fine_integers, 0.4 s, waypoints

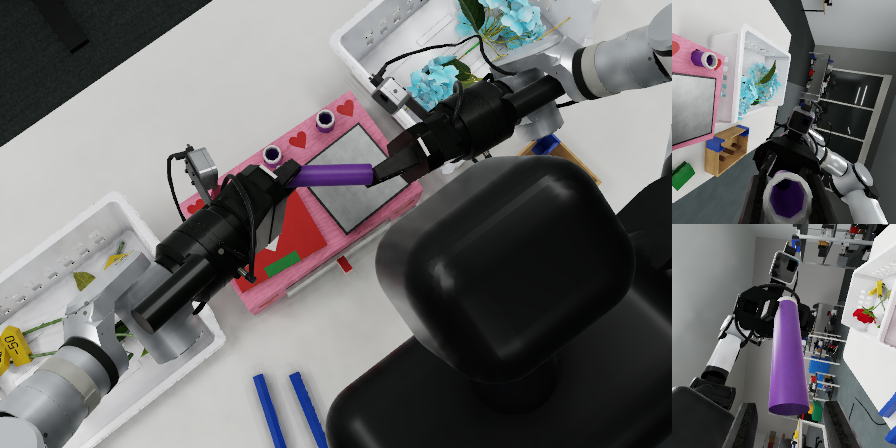R 283 -81 312, 11 98 15, 18 13 -97, 48. L 343 16 339, 18 -91 -37, 20 -34 92, 28. Camera 104 121 1354, 15 -11 -98, -60 -80 0
28297,-8113,31179,-14196,-425,-2291,4838,34254,1594,33884,19264,3135,426,2785

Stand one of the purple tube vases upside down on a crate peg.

29435,-6541,31596,-14299,-421,-2262,584,34280,1578,33911,19258,3143,423,0
